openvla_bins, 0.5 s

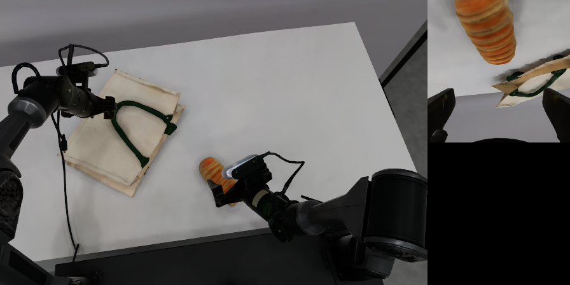R 40 82 793, -48 -31 82, -85 38 -35, 99. L -300 -83 815, 2 7 100, -100 -4 3, 76. Camera 880, 0 -40 -92

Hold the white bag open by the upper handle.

131 136 140 140 139 120 255 131 130 150 123 129 130 192
